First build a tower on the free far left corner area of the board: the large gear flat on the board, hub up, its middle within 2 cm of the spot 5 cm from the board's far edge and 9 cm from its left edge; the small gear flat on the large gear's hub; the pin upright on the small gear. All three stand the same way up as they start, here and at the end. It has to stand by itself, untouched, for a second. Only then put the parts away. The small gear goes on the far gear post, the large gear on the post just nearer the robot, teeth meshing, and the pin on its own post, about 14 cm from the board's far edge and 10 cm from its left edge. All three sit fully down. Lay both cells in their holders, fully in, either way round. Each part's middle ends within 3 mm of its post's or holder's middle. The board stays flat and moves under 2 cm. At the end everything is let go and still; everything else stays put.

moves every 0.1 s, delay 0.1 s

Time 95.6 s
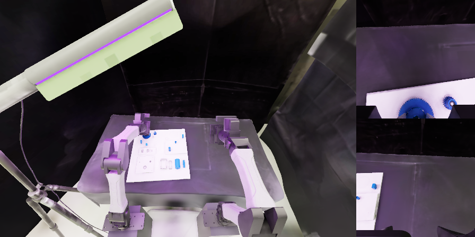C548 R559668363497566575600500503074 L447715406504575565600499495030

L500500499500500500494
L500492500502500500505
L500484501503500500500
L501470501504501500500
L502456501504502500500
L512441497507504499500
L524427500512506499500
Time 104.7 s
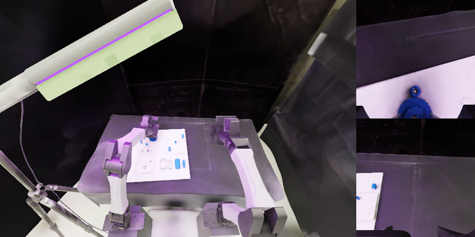C548 R559668363497566575600500503074 L461715400513576564598499481045

L500483503504500499500
L501469501502499499500
L501455499500498499500
L511442492499497499500
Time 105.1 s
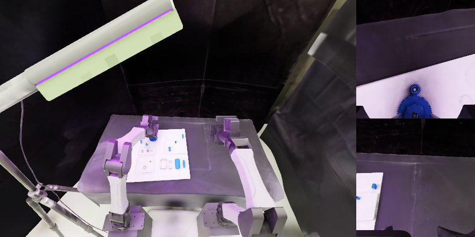C548 R559668363497566575600500503074 L461714399513578561598499481045

L520434485499496499500
L527447476498495499500
L532460474499494499500
L530474471498493500500
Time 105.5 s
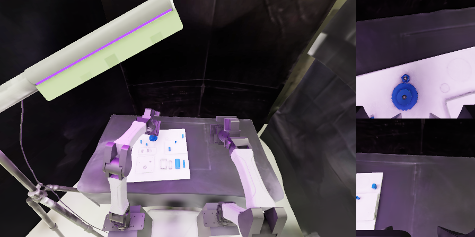C548 R559668363497566575600500503074 L467701393512584553598496483045

L516482480499493500500
L515483481499493500500
L517481476498493501500
L522480471497493501500
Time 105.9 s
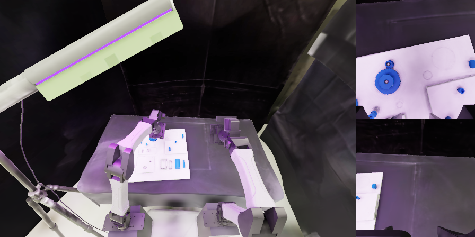C548 R559668363497566575600500503074 L475701384510589545599495487045

L520478482501495500500
L519477482501494499500
L518478478499493500500
L522480472496492500500
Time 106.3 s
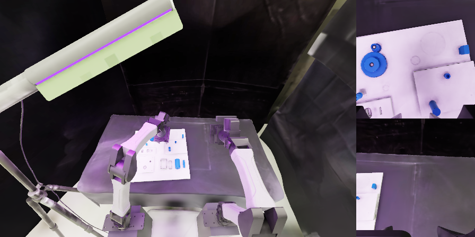C548 R559668363497566575600500503074 L482701375508593537599495491045

L519481482500494499500
L520484482500494499500
L520487477497493500500
L525488471495493500500
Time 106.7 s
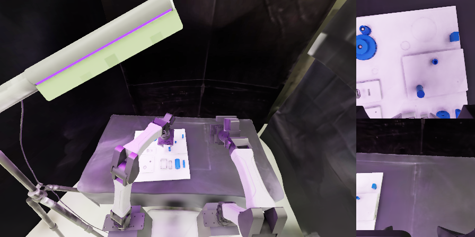C548 R559668363497566575600500503074 L489699367506595530600495496045

L521490481498495499500
L520496481497494500500
L520500476495494500500
L525503471493494500500
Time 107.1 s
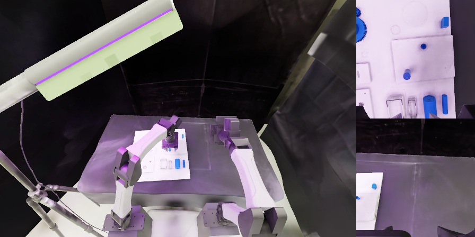C548 R559668363497566575600500503074 L496696359505597525600495500045

L521504478495496500500
L516512484496496500500
L511517488496495500500
L510522487495496500500
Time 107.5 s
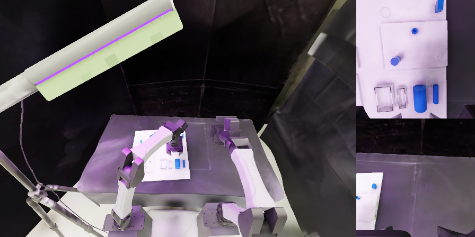C548 R559668363497566575600500503074 L502697352504598520600495504045

L509525485494497501500
L506524485494498502500
L503521489495499501500
L501519492496499501500
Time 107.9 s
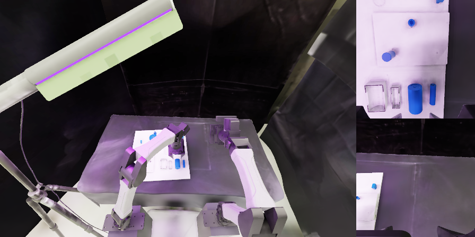C548 R559668363497566575600500503074 L505702350504599517600495507045

L500518492497499501500
L499518493497499502500
L498518493497500502500
L499518493497500501500
